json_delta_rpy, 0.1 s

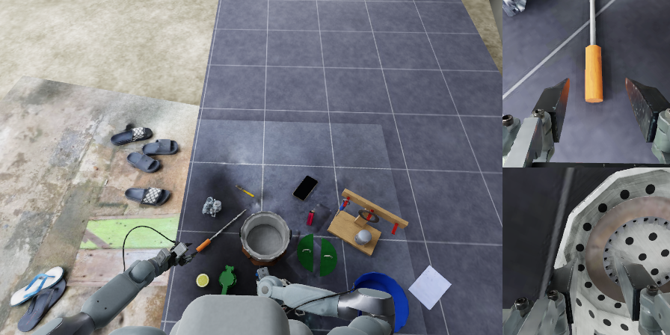R 194 -76 17, -1 0 -100, 32 -95 0, 32. L 384 271 94, 51 -47 -72, -71 -70 -5, 48. Camera 73 -28 1434, 49 3 -87, 4 -100 -1

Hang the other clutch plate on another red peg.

{"right": {"position": {"x": -0.4, "y": 0.9, "z": 1.9}, "rotation": {"roll": 0.2, "pitch": 0.1, "yaw": 0.0}, "grip": 0.29}}
